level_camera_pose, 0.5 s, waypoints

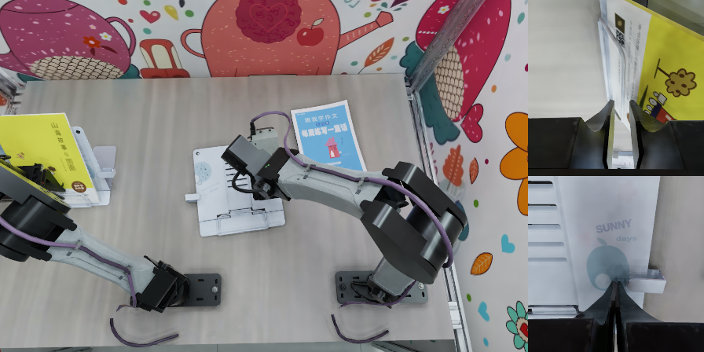R 4 781 255, -4 92 40, 99 -2 15, 0. L -498 756 236, 1 100 0, -4 0 100, 15. Camera 810, -1 94 35, 100 1 0
R501695314496592540599498515000 L375689309501600500496500600015

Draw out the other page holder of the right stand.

R506695315494591540599499515000 L375689309502600500496500600016
